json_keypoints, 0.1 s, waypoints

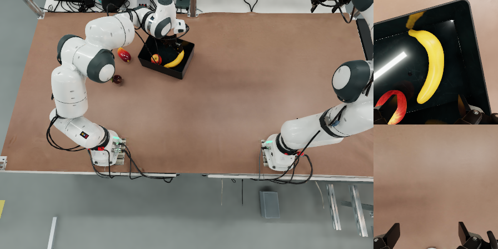R 526 -570 482, -7 -2 -100, -4 -100 2, 89. L 562 134 141, -2 -2 -100, -58 -81 3, 90. Camera -206 13 1176, 27 2 -96, 3 -100 -1
{"right": {"points": [534.4, -567.9, 601.6, 528.0, -515.6, 480.8, 524.0, -624.6, 483.1]}, "left": {"points": [564.4, 136.9, 261.4, 530.2, 89.8, 143.1, 593.7, 179.0, 139.9]}}

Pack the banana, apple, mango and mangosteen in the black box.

{"left": {"points": [563.5, 125.2, 249.8, 528.2, 77.6, 131.9, 595.3, 164.1, 127.8]}}
